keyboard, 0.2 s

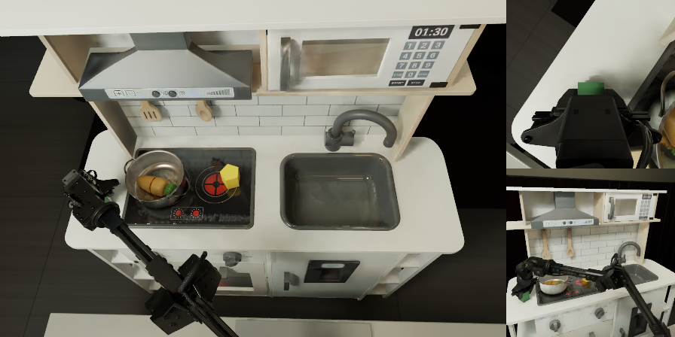R -362 694 341, -23 91 35, 84 1 54, 27. Camera 724, -5 87 50, 100 6 0

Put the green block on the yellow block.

> a1 r3 s1 x12
